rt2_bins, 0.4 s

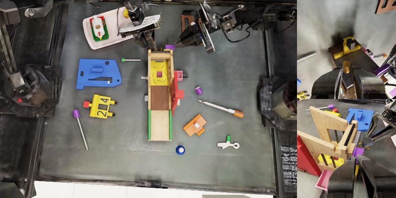R 164 -49 132, -32 88 -34, 94 33 -2, 0. L 161 40 82, -45 -45 -77, 6 -88 48, 15. Camera -225 26 863, 25 2 -97, 5 -100 0

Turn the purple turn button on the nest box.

0 128 128 127 128 128 128 255 126 129 126 130 129 127 224
